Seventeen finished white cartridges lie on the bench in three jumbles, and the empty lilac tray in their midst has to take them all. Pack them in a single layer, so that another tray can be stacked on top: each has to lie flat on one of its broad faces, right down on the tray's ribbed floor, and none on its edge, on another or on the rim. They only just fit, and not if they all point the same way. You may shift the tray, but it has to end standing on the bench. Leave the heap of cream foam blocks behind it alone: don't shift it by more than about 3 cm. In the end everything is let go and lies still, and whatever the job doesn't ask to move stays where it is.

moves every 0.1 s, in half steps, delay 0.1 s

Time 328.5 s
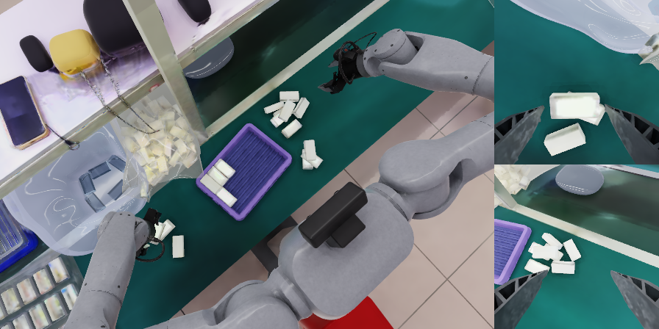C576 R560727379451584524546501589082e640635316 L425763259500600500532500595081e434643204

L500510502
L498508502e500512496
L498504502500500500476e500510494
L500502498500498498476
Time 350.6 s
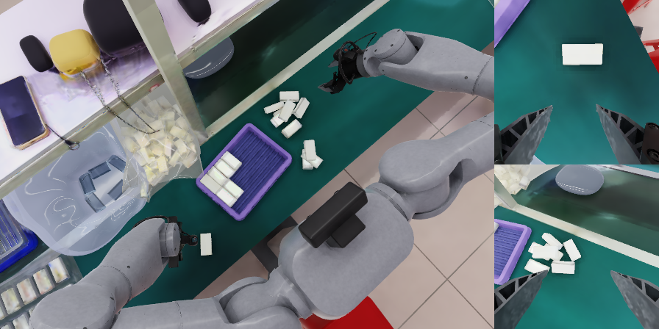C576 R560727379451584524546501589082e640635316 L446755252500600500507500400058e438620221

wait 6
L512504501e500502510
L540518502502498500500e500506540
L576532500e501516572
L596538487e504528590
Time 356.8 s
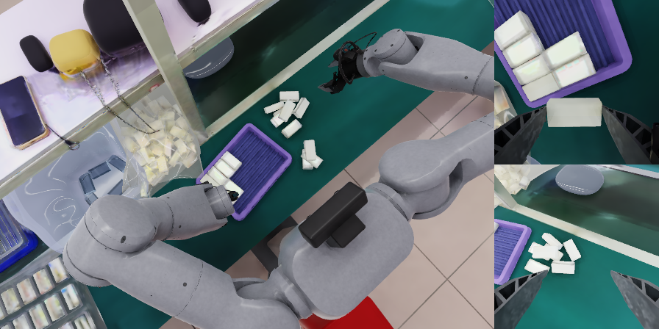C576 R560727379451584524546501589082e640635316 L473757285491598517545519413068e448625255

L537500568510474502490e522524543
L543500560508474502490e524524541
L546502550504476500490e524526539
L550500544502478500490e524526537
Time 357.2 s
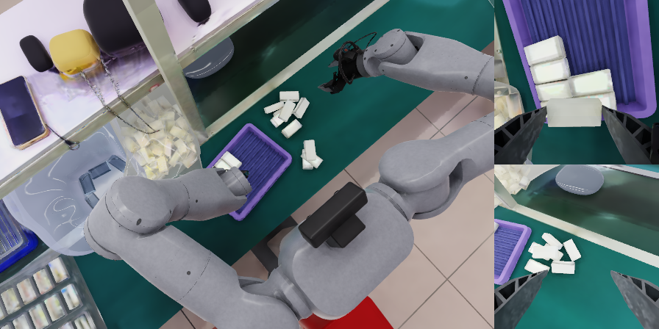C576 R560727379451584524546501589082e640635316 L482757297486597519562523425068e452629263

L550498534500480500490e524524533
L549498526500484498490e521522527
L543498518498486498490e519518523
L537498512498488498490e517516519
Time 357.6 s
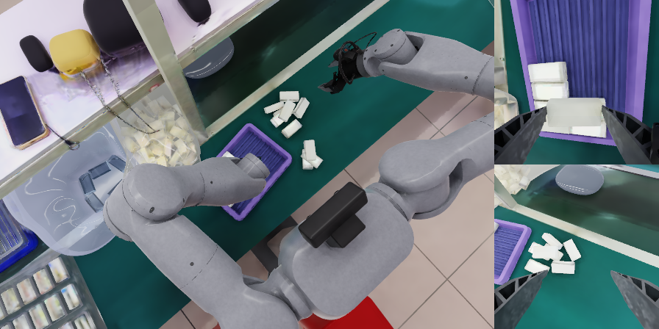C576 R560727379451584524546501589082e640635316 L491757301485598515572521434068e456633269

L527498511498492500490e513512513
L514500507e506508508
L506500508e502504504
L500500504
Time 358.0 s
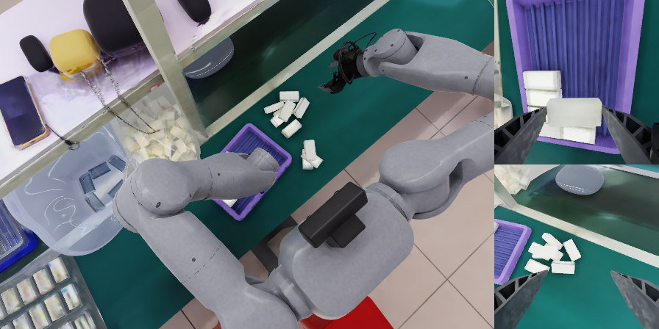C576 R560727379451584524546501589082e640635316 L495757302484598513574520436068e458635271

L498500504
L496500504
L496500504
L498500502
hold
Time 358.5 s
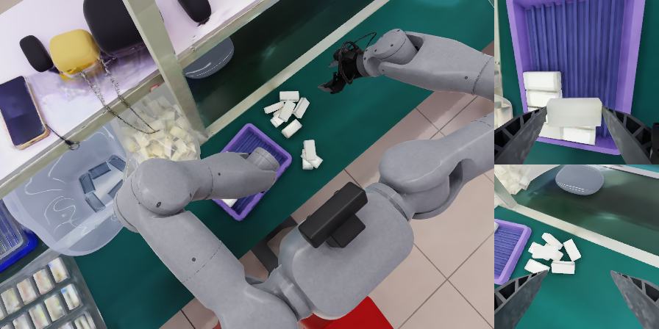C576 R560727379451584524546501589082e640635316 L495757303484598513574521436068e458636272

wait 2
L502510500500498500490
L506522498498496502490
L506530496
L504530498
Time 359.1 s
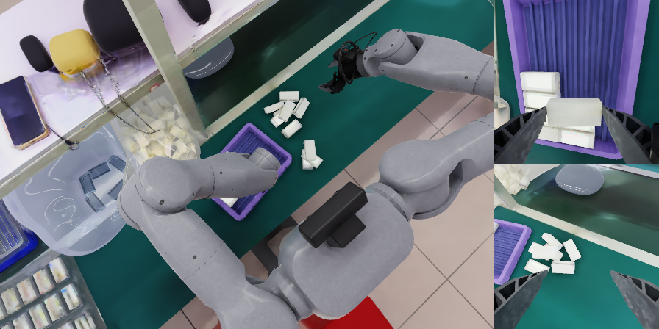C576 R560727379451584524546501589082e640635316 L496761302483598512575521437068e459639273

L498530500
L498526500
L496522492
L491516488
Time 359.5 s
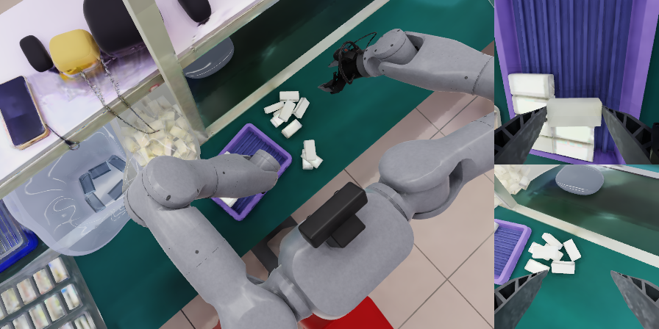C576 R560727379451584524546501589082e640635316 L496765302483598513575521437068e460642274

L494510490
L496504494
L500500498500500500514
L500500498500500500509
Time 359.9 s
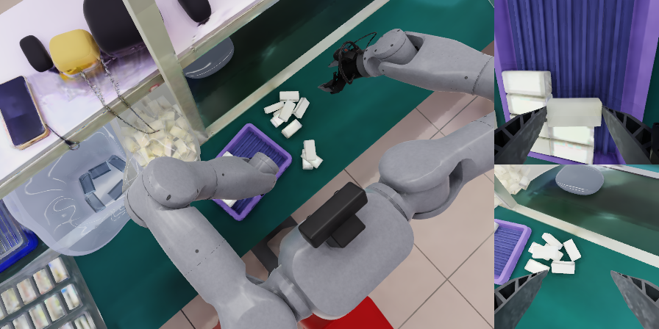C576 R560727379451584524546501589082e640635316 L495766301483598512575521437074e460643274

L500500498500500500505
hold
hold
hold
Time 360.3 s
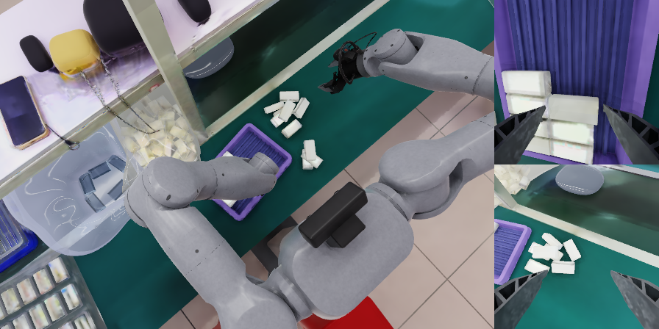C576 R560727379451584524546501589082e640635316 L495766301483598512575521437077e460643274

L496500500
L494500500
L488500507
L483500513
L485500513
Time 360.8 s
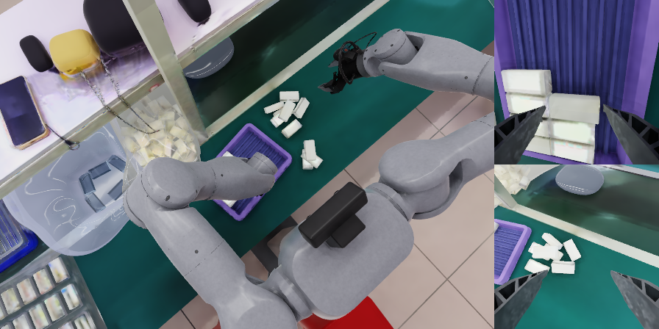C576 R560727379451584524546501589082e640635316 L493766302483598512575521437077e459643273

L492498506
L502480498500500500505
L508460494500500500505
L508426500
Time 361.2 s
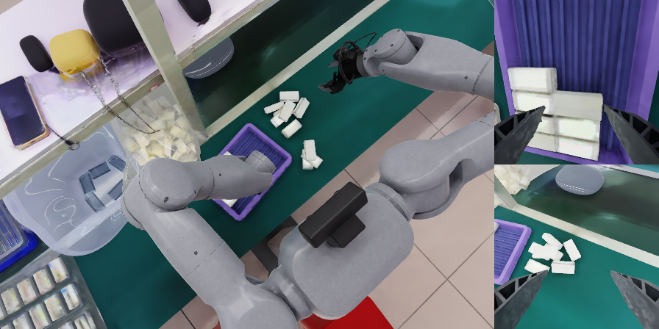C576 R560727379451584524546501589082e640635316 L493763301483598512575521437081e458639272

L502400504
L498432510
L500476508e506476498
Le508492504
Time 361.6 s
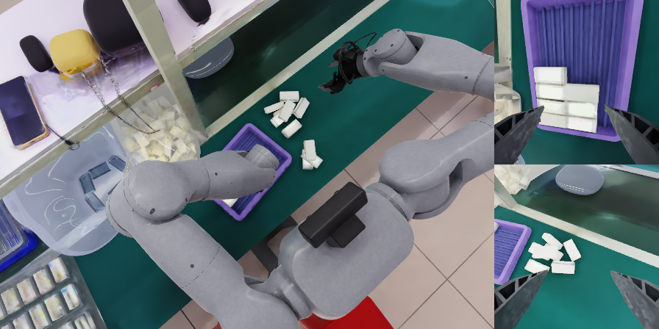C576 R560727379451584524546501589082e640635316 L494750302483598512575521437081e458630269

hold
hold
hold
L494500500e498498498
L470496507500496498500e485494483
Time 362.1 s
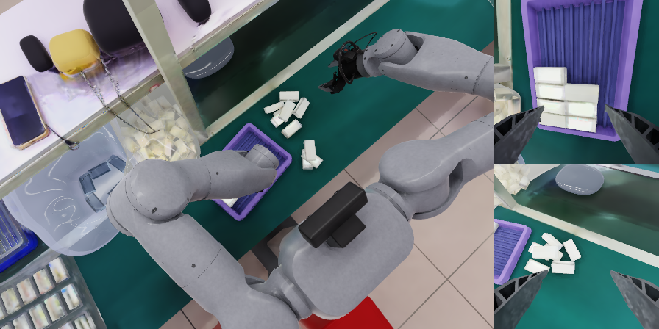C576 R560727379451584524546501589082e640635316 L493750302484598512575520437081e456629267

L435490515502490498500e466488462
L399482521504484498500e451484440
L374478512504482496500e442482421
L354474497504478496500e439482403
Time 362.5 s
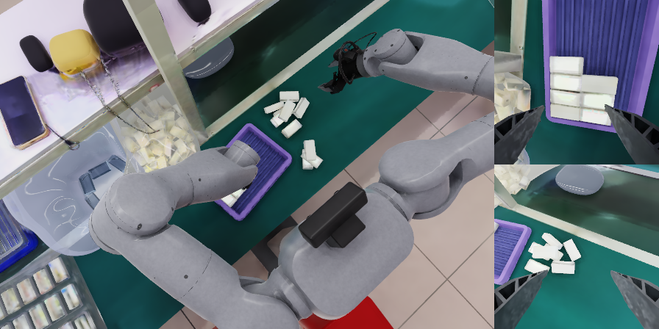C576 R560727379451584524546501589082e640635316 L474747304486598512581518444081e448627255

L341472476502474496500e441484389
L338472454500472494500e448490378
L344476429498470492500e456498370
L358482409496470492500e466506367
